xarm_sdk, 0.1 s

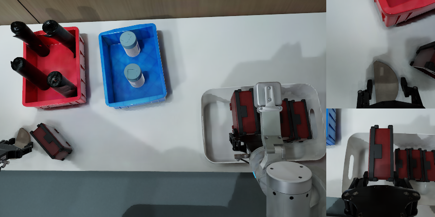R 573 -323 190, 51 4 -86, 9 -100 1, 46. L 555 328 19, 46 -9 -88, -17 -99 1, 56. Camera 459 -194 861, 25 10 -96, 4 -100 -9
right.set_servo_cartesian([572.7, -322.6, 190.1, 179.4, -30.5, 5.7])
right.set_gripper_position(552)
left.set_servo_cartesian([554.7, 328.4, 18.7, 179.3, -28.0, -9.4])
left.set_gripper_position(676)

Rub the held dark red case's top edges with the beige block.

right.set_servo_cartesian([572.2, -322.9, 189.2, 179.4, -30.5, 5.7])
right.set_gripper_position(0)
left.set_servo_cartesian([554.8, 328.4, 18.8, 179.3, -28.0, -9.4])
left.set_gripper_position(715)
